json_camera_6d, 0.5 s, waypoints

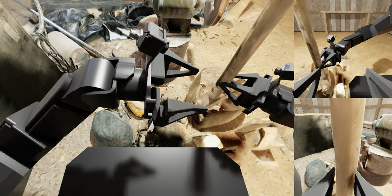R 225 -49 376, -80 -48 35, 59 -70 39, 31. L 87 -16 234, 100 6 6, -3 86 -50, 80. Base. Camera 759, 1 -50 -87
{"right": {"position": [0.225, -0.049, 0.376], "rotation": [-0.060, -0.525, -0.849, 0.595, -0.702, 0.392], "gripper": 0.031}, "left": {"position": [0.087, -0.016, 0.234], "rotation": [0.080, -0.499, -0.863, -0.025, 0.864, -0.503], "gripper": 0.080}, "base": [0.000, 0.000, 0.000]}

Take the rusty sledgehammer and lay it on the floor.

{"right": {"position": [0.190, 0.000, 0.317], "rotation": [-0.072, -0.476, -0.876, 0.127, -0.876, 0.466], "gripper": 0.000}, "left": {"position": [0.086, -0.017, 0.234], "rotation": [0.085, -0.496, -0.864, -0.020, 0.866, -0.499], "gripper": 0.080}, "base": [0.000, 0.000, 0.000]}
